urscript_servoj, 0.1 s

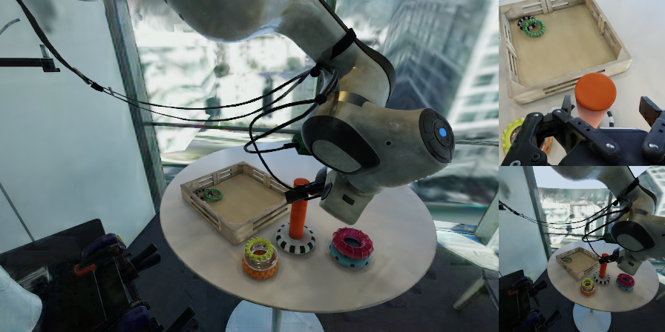R joints -16 37 -14 -99 57 110 47, 620 -147 147, 21 68 -71, 95 -31 -1, 87. Camera 207 -444 489, 55 69 -47, 78 -62 0
servoj([-0.2795, 0.6521, -0.2439, -1.7354, 1.0016, 1.9222, 0.8202])
rq_move(2)

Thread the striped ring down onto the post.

servoj([-0.2841, 0.6559, -0.2437, -1.7289, 1.0024, 1.9213, 0.8164])
rq_move(0)
